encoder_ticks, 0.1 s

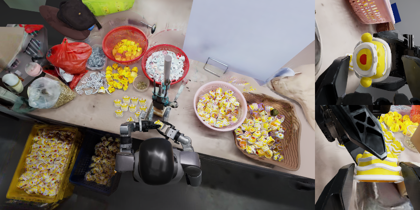R joints 15 -10 9 -17 -11 -9 44, 210 -25 112, 57 79 -23, 81 -52 26, 47. L joints -19 7 5 -6 -17 81 -65, 215 -13 111, 8 -98 -17, -41 -19 89, 54. Camera -37 6 1113, 35 -2 -94, -3 -100 1
2213,1934,2150,1854,1925,1948,2549,47,1833,2123,2103,1981,1850,2968,1306,54

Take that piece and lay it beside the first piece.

2214,1934,2148,1853,1931,1943,2550,4,1833,2123,2103,1980,1850,2968,1306,57
